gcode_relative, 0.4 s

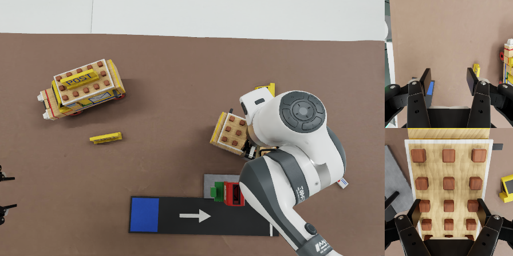R 534 -170 166, 0 -1 -100, 93 -36 0, 78. L 391 410 292, 0 -1 -100, 99 17 0, 57. Camera 450 10 878, 15 -2 -99, 0 -100 2

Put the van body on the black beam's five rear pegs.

T1 G91 G1 X-4.1 Y-2.9 Z-37.5 A-0.1 B2.4 C0.1 S38.3
T2 G91 G1 X0.0 Y0.0 Z0.0 A0.0 B0.0 C0.0 S57.6
